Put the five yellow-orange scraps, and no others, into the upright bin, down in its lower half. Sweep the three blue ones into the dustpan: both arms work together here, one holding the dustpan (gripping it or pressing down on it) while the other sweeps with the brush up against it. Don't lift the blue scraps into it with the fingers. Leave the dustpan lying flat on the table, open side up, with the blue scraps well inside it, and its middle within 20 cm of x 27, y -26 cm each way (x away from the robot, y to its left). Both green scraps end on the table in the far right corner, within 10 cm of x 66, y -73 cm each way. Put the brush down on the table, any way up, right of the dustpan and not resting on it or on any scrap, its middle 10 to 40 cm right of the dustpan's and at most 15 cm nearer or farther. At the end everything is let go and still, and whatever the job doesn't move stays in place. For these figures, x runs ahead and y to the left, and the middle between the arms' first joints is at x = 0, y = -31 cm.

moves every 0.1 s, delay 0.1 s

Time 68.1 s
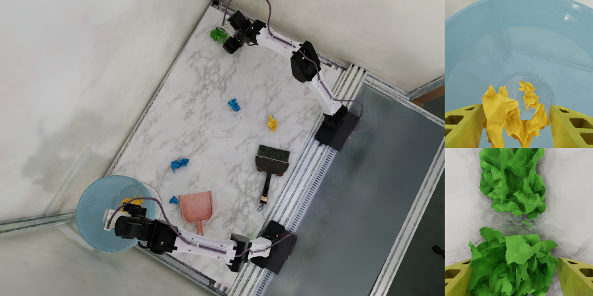C583 R512834424468590528565500576065 L412766228428569513521503598052

L467517514504505504500
L468520513503504503500
L467521511502503503500
L467522508501502503500
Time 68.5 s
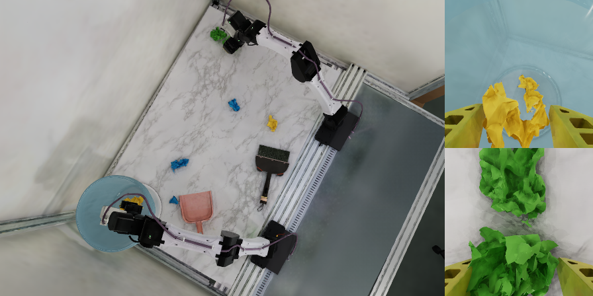C583 R512834424468590528565500576065 L406782229435575512521503598052

L470523504500500503500
L473523499498498502500
L475523495496497502500
L475523491494495503500
